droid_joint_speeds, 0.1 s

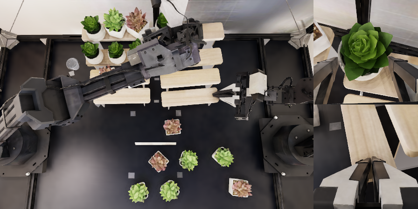R joints -63 2 71 115 52 -163, 168 -209 67, 11 86 -49, 99 -13 -1, 0. L joints 18 51 -60 45 95 -81, 325 -28 206, 67 20 -71, 28 -96 -1, 57. Camera -4 -4 713, 21 0 -98, 0 -100 0

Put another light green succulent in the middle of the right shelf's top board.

[0.00, 0.00, 0.00, 0.00, 0.00, 0.00, 1.00, -0.08, 0.18, -0.59, 0.05, 0.34, 0.22, 0.00]
